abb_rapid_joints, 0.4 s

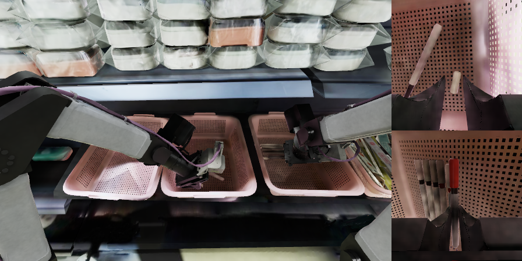R joints 6 95 43 -11 25 98, 355 -316 16, 44 -38 -81, -87 4 -49, 10. L joints -43 106 55 -5 26 47, 262 -4 12, 7 -66 -75, -98 8 -16, 26. Camera -94 5 532, 76 0 -65, -1 -100 -1
T_ROB_R: MoveAbsJ [5.6,94.8,42.7,-11.5,25.0,97.7], vmax, fine, tool0;
T_ROB_R: g_MoveTo 10.3;
T_ROB_L: MoveAbsJ [-43.0,106.0,54.7,-4.6,25.9,46.8], vmax, fine, tool0;
T_ROB_L: g_MoveTo 26.1;

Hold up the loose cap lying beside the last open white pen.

T_ROB_R: MoveAbsJ [5.6,95.1,41.9,-11.3,25.7,97.9], vmax, fine, tool0;
T_ROB_R: g_MoveTo 25.3;
T_ROB_L: MoveAbsJ [-42.7,106.8,54.4,-4.3,26.7,47.1], vmax, fine, tool0;
T_ROB_L: g_MoveTo 25.7;
